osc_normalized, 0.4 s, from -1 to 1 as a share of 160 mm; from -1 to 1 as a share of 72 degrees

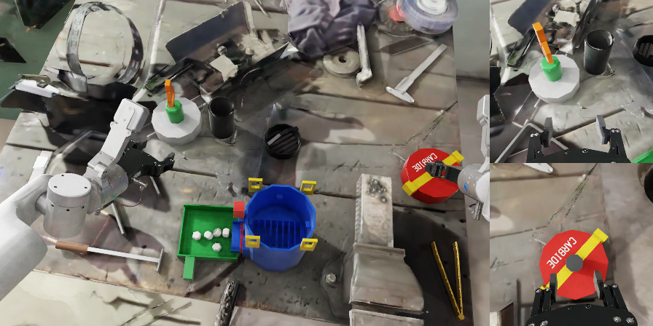R 619 -244 104, 58 -1 -82, -2 -100 0, 48. L 561 333 112, 76 -21 -61, -31 -95 -5, 58. Camera 169 87 879, 46 7 -89, 16 -99 0

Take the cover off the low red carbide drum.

[0.000, 0.000, 0.000, 0.000, 0.000, 0.000, -0.37, 0.110, 0.004, -0.013, -0.018, -0.050, 0.148, -0.64]
